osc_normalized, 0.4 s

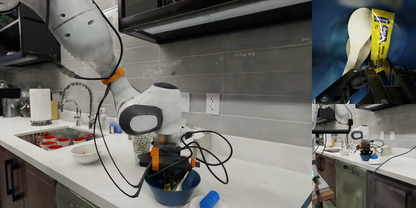R 560 -66 17, 22 14 -96, -53 85 0, 23. Camera 107 -428 344, 73 67 -9, 68 -74 0

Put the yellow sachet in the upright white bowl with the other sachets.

[-0.006, 0.000, 0.411, -0.002, 0.020, -0.001, 0.99]
